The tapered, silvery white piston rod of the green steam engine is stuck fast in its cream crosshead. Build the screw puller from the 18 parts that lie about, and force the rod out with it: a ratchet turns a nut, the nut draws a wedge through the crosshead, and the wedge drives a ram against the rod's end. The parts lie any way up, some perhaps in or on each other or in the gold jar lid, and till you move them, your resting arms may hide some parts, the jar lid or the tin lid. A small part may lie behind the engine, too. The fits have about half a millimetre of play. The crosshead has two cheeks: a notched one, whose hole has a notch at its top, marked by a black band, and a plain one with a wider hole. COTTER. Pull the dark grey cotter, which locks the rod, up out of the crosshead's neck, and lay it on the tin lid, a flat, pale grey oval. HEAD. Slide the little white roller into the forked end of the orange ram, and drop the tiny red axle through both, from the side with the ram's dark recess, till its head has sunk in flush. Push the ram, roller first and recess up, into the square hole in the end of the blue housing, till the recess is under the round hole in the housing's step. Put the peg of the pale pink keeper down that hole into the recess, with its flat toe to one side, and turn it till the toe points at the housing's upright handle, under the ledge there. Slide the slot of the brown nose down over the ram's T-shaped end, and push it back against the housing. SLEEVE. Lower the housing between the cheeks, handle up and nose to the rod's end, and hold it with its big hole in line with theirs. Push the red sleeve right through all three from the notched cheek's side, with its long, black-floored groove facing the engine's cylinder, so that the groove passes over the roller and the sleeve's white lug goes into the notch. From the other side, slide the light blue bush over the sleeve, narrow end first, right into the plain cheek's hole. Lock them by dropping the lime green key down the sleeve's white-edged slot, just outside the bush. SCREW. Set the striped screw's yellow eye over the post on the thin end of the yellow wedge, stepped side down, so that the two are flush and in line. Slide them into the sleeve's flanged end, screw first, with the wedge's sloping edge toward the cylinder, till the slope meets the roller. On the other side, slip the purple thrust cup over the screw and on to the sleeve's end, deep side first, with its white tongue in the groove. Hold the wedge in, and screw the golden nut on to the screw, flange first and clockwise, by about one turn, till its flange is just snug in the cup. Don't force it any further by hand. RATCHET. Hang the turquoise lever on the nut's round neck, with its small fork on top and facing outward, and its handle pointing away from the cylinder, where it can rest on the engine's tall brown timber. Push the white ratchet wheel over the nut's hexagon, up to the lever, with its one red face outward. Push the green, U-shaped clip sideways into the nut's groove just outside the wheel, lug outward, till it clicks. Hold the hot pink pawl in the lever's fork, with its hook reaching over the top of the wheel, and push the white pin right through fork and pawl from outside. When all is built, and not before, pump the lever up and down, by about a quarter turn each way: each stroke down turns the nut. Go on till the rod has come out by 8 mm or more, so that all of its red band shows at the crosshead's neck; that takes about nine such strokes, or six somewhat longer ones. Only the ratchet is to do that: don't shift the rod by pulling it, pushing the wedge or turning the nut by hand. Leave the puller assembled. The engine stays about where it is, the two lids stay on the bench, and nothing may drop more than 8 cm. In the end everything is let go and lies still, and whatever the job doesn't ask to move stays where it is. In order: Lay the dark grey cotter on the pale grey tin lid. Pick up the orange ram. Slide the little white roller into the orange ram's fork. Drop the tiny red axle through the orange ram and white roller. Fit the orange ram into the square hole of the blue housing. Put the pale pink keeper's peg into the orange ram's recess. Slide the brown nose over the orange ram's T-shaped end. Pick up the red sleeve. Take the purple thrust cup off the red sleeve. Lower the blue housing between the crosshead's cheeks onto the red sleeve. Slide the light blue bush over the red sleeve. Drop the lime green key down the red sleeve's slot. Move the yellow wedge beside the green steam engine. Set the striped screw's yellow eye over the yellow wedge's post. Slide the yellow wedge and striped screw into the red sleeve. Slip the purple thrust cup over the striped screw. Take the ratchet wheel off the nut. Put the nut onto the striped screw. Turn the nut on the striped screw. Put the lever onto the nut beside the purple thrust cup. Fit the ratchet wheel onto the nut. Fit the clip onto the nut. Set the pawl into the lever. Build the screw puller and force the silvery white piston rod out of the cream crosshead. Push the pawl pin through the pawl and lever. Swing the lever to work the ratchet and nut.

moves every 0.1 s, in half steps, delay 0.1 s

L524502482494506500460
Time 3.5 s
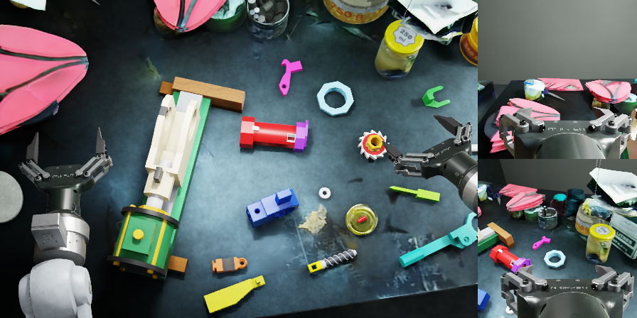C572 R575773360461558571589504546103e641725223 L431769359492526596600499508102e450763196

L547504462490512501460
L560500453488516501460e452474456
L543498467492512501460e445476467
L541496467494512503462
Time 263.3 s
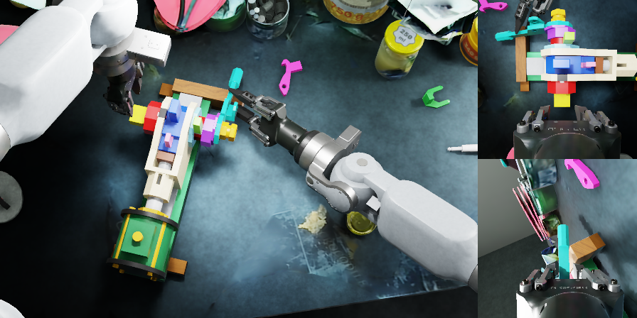C572 R499798385426523564490589456033e616749278 L458776370502600497478497403043e421664298

R502504498
hold
hold
R515496483
R533490469
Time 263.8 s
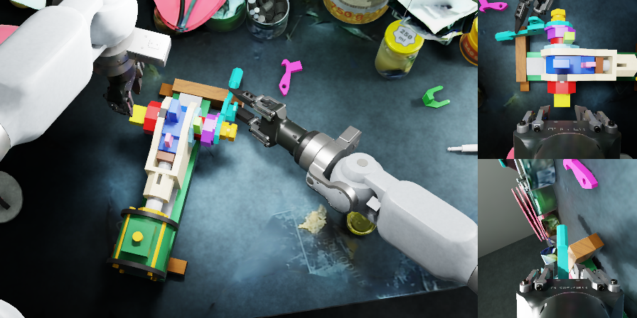C572 R500798384426523563490589456034e618748276 L458776370502600497478497403043e421664298

R552488458501498492540
R558486453503496486540e558470457
R554494458505490468530e556460475
R545506464506484454511
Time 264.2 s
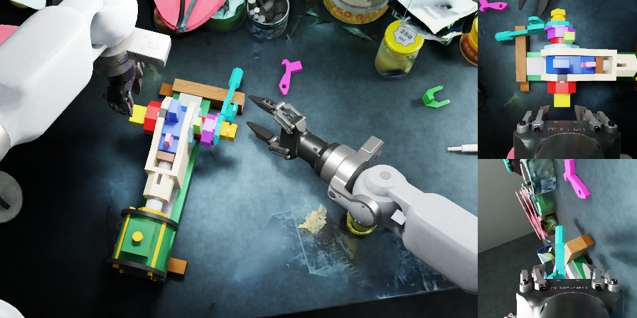C572 R511798375428532561503590456072e628742272 L458776370502600497478497403043e421664298

R545500472508480449500
R543502467506480446500
R545502466508480447500
R545502464508478449500
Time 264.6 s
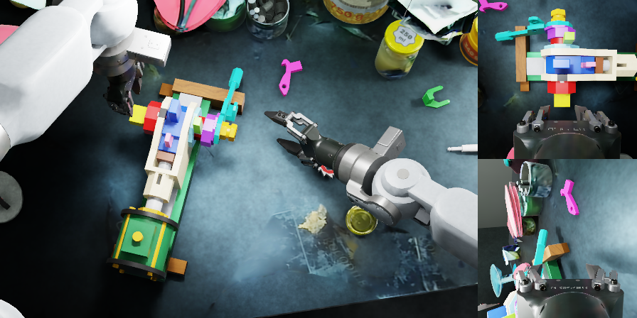C572 R520800369436554555538584462074e636732274 L458776370502600497478497403043e421664298

R549506464506480446500
R549504466506480446500
R545502464508478449500
R545504464508478449500
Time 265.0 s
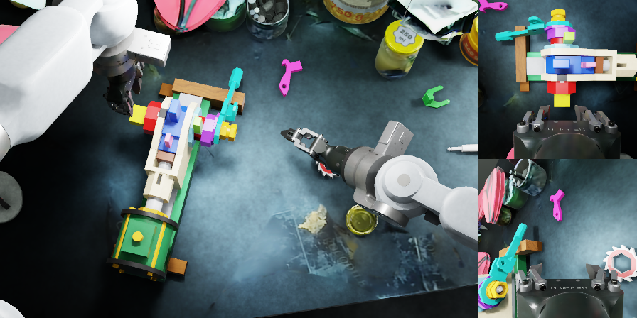C572 R533803361456575549576560476074e640724278 L458776370502600497478497403043e421664298

R545506464506480448500
R543506465506480448500
R541506465506480448500
R537506465506480448500
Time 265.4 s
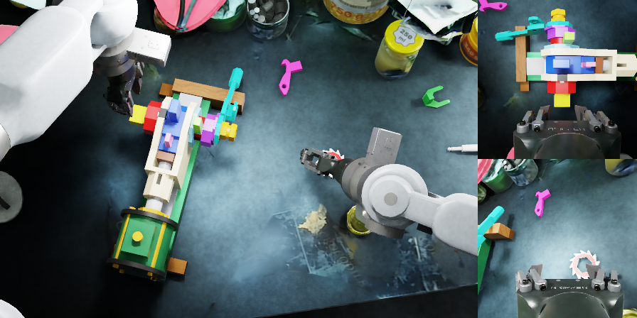C572 R543805355479585548595530488074e640722282 L458776370502600497478497403043e421664298

R526504472506482456500
R518504479503484464500
R507500491502490480500
R496498498502496494500
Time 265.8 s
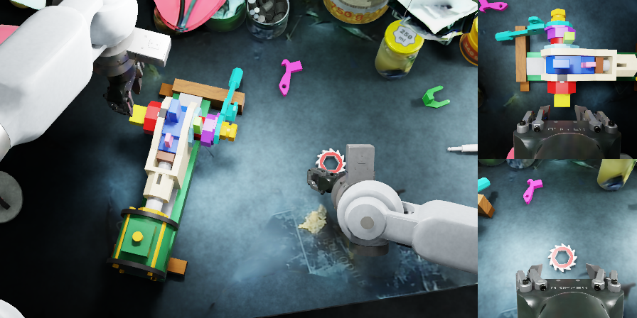C572 R550806350499587550600502500074e636725285 L458776370502600497478497403043e421664298

Re498508496
hold
hold
hold
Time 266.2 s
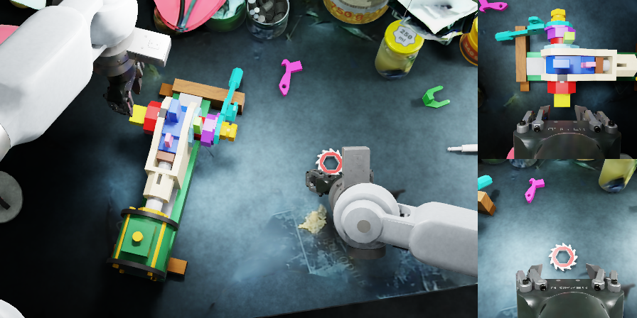C572 R549806350500586550600500501074e635726286 L458776370502600497478497403043e421664298

hold
R501522514
R500544528
R504550524
R505542516
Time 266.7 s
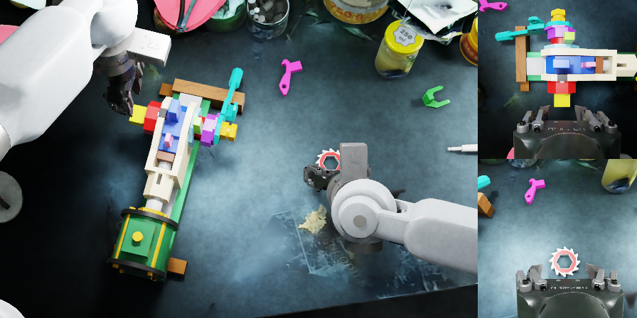C572 R549810354499586551600501501074e634727286 L458776370502600497478497403043e421664298

R503532512
R503528510
R502518504
R502508498
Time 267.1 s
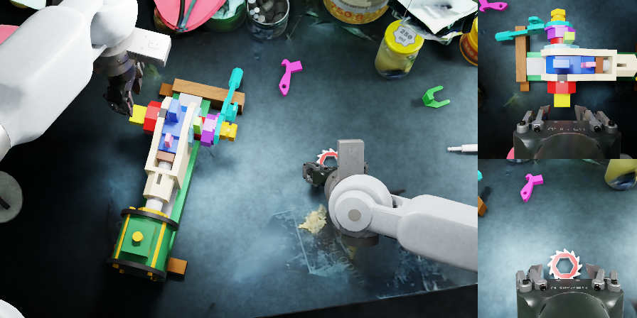C572 R549816357500586551600500501074e632729287 L458776370502600497478497403043e421664298

R500504498498500500460
R502504498498500500460
R502502498500500502460
R502502498500500502460
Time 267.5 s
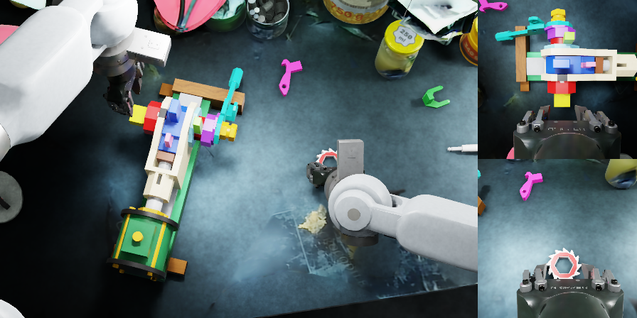C572 R549816357499586550600501501059e632729287 L458776370502600497478497403043e421664298

R502502498500502500460
R500502498500500500460
R500474498
R500448498
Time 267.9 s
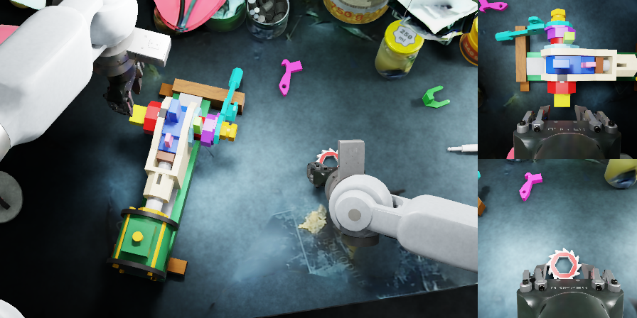C572 R550816356499587550600500501059e633728287 L458776370502600497478497403043e421664298

R498426506
R495422508
R497450508
R498478506
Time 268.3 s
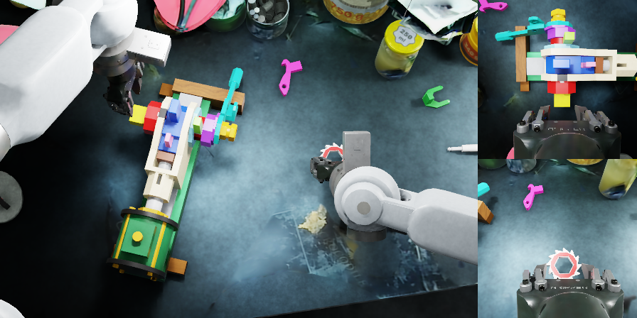C572 R550804356499587550600501501059e634725287 L458776370502600497478497403043e421664298

R500496502
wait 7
R480494502500506522490
R461488505500510546490
R457484504500512554490
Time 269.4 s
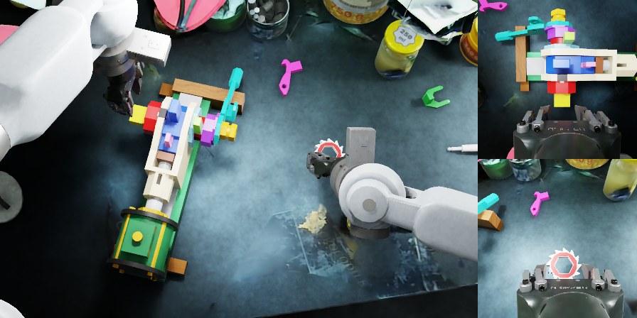C572 R545802357490586551599513499059e636724286 L458776370502600497478497403043e421664298

R457484504500514554490
R452484504501514554490
R453486504502512552490
R452488504500512552490
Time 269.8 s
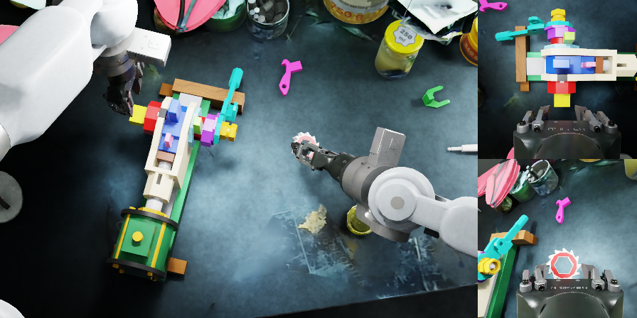C572 R532797358457572554582556490059e642721277 L458776370502600497478497403043e421664298

R451488506500514554490
R452490504500514554490
R450492504500512554490
R449490506500512554490
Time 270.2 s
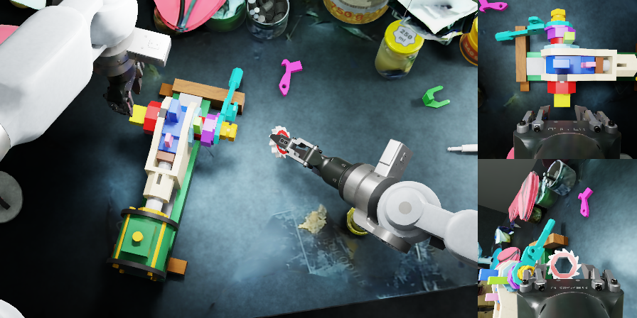C572 R520791360436550559552584485059e641725272 L458776370502600497478497403043e421664298

R451492506498512554490
R452494504498512554490
R453494504500514554490e447580459
R464498503498512546490e447572461
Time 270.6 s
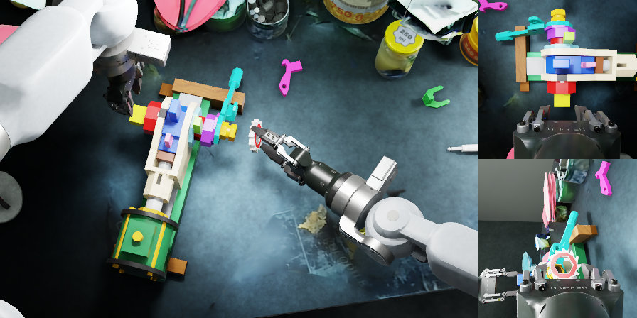C572 R510787361427525564518597483059e636735267 L458776370502600497478497403043e421664298

R472504502497510540490
R490504505500506520490
R498510500
R502504498
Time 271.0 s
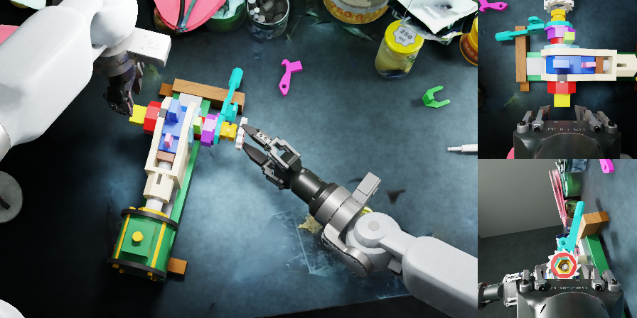C572 R505787362427509568496598482059e628745262 L458776370502600497478497403043e421664298

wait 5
R496502502498500502490
R492504503
R488502503
R488500503
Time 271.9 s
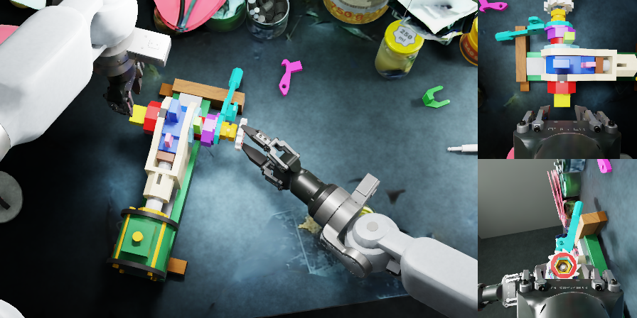C572 R504787362427509568495598481059e627746262 L458776370502600497478497403043e421664298

R488500503
R488500503
R492500501
R496500500
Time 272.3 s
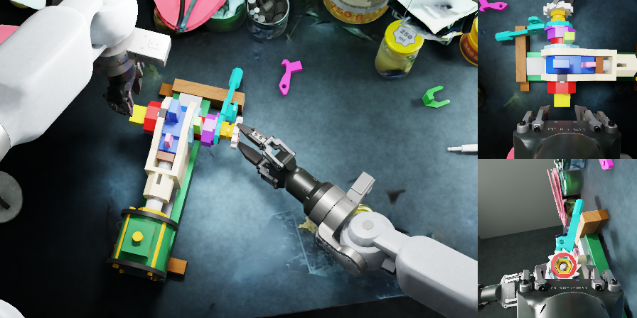C572 R503787362427509568495598481059e626747263 L458776370502600497478497403043e421664298

hold
hold
R490500501500502500490
R484500503
R488500501
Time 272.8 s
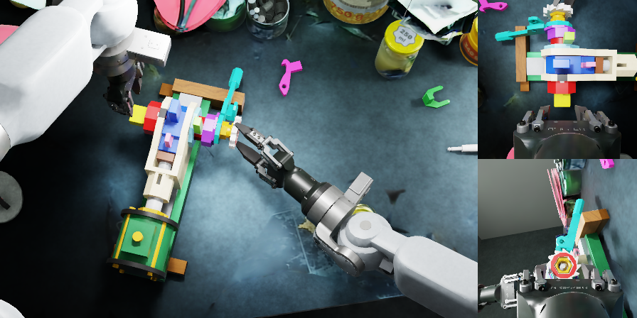C572 R501787363428509568495598481059e625747263 L458776370502600497478497403043e421664298

R492500503
R490500503
R488500503
R488500503
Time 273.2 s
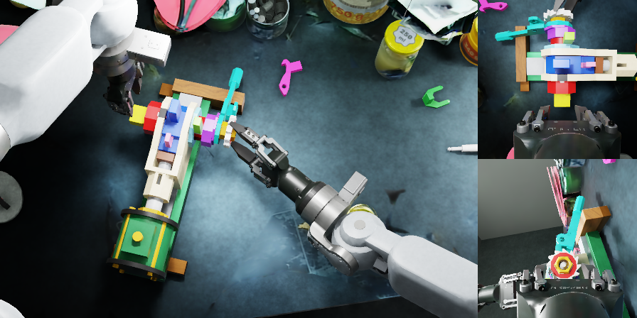C572 R499787363428509569494598481059e623749264 L458776370502600497478497403043e421664298

R488500503
R488500503
R492500501
hold
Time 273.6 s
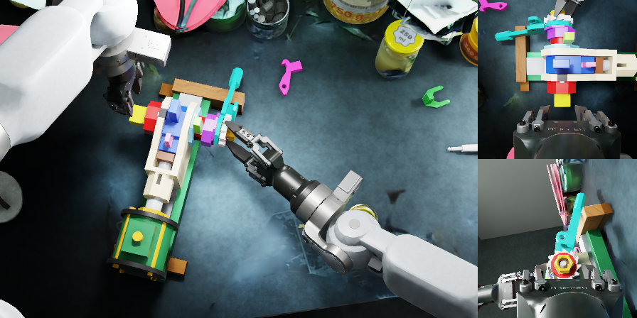C572 R497787364428509569494598481059e622749264 L458776370502600497478497403043e421664298

hold
hold
R500500500500498502514
R500500500500498502509
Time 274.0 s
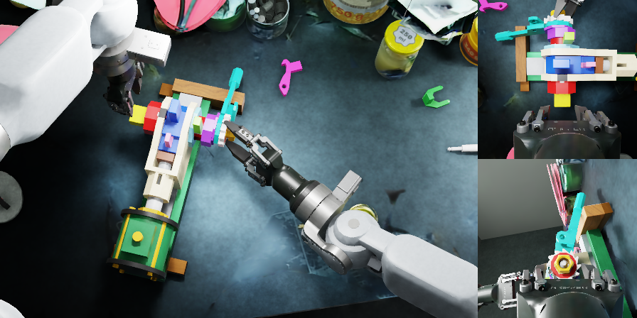C572 R497787364427509568494598482059e622749264 L458776370502600497478497403043e421664298

R500500500500500500507
hold
hold
hold
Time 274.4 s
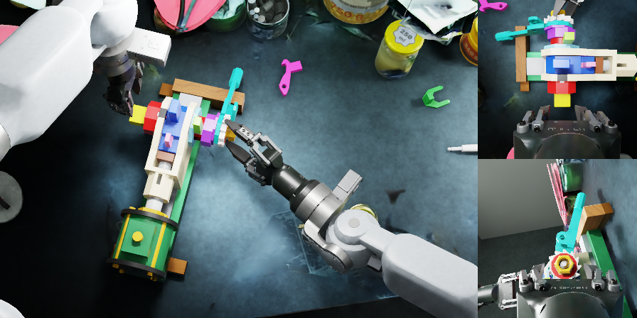C572 R497787364427509568494598482067e623748264 L458776370502600497478497403043e421664298

R515498483
R533496469
R559500461501498492460
R575500464503496484460
R595506492511492467468
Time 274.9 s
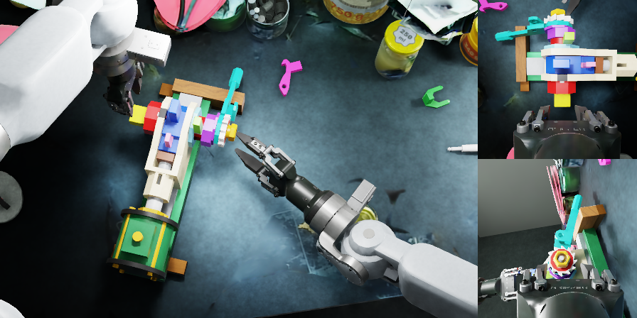C572 R507787357427512567500598482037e631741262 L458776370502600497478497403043e421664298

R603514517516488451487
R617514538519488445500
R619510540519488445500
R625514541517486445500
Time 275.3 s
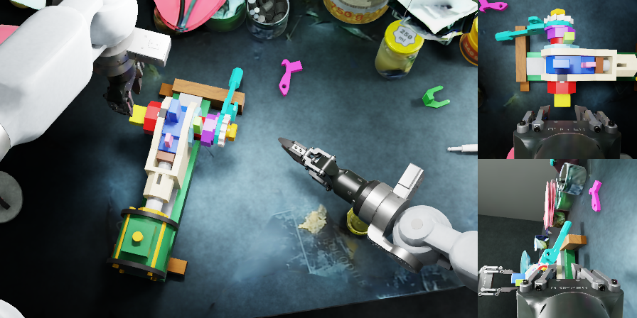C572 R529792361429532563537593495025e644724264 L458776370502600497478497403043e421664298

R627514541517486445500
R633516543519488445500e532424505
R633518541517488445500e524434500
R635520541517488445500
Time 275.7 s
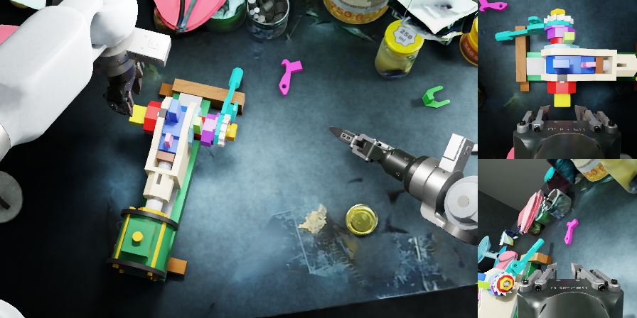C572 R555796368439551560569571510025e651708267 L458776370502600497478497403043e421664298

R635520541517488445500
R633518543517488445500
R629520541517488445500
R621518536517488445500
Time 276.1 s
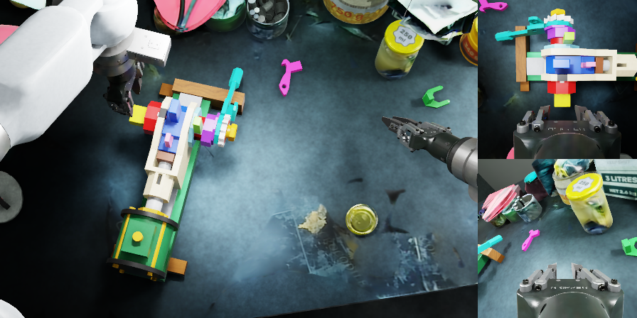C572 R581801376456565562589537525025e654699267 L458776370502600497478497403043e421664298

R616518534514488447500
R592512528514490455500
R574508524511492463500
R537504511506496480500
